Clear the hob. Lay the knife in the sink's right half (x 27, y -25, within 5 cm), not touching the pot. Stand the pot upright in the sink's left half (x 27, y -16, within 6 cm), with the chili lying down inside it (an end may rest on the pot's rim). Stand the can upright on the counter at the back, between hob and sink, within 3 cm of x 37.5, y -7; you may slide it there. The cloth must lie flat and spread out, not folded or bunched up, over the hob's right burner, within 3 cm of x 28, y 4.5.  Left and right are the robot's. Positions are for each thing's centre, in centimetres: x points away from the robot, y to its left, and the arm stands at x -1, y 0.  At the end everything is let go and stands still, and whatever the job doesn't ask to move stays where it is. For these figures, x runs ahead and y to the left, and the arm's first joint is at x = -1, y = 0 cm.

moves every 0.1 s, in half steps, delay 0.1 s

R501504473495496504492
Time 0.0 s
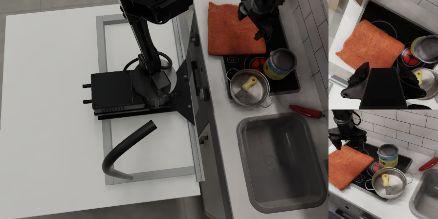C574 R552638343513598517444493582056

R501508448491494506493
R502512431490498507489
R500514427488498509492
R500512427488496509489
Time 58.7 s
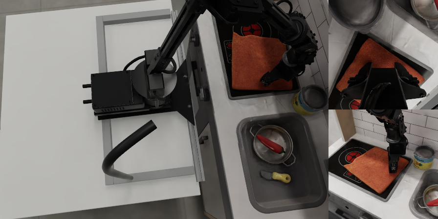C574 R568656317497600501580502560046

R477444498500498493505
R468462496
R466474495
R481482498
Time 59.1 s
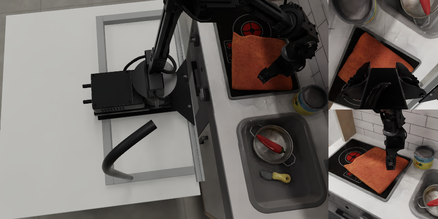C574 R564649316499600501580500560052

R486484499
R481484498
R482484497
R484484498
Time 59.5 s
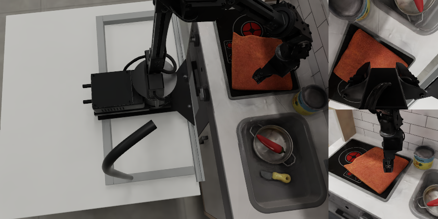C574 R561647316499600501580500560052

R486486499
R486486499
R486486499
R490486500
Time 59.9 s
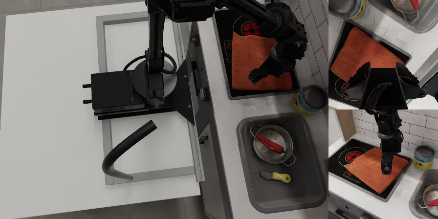C574 R558646315500600501580500560052

R494488501
R497490500
R499490502
R499490502
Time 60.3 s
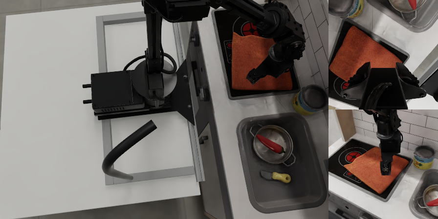C574 R557646315500600501580500560052

R499490502
R499494502
hold
hold
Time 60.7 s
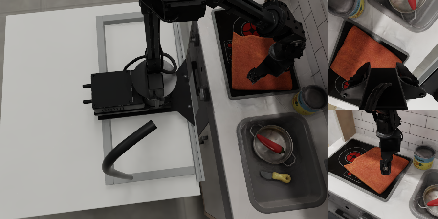C574 R557645315501600501580499560052

hold
hold
hold
hold
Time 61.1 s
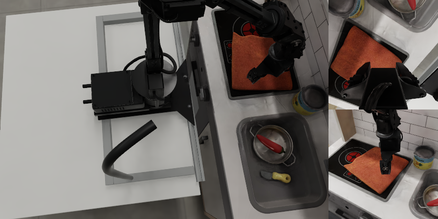C574 R557645315501600501580499560052

hold
hold
hold
hold
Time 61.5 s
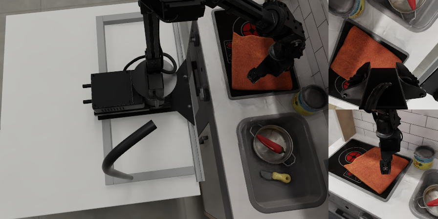C574 R557645315501600501580499560052

hold
hold
hold
hold
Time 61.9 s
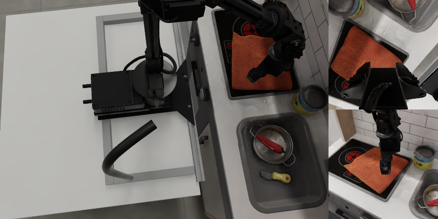C574 R557645315501600501580499560052

done
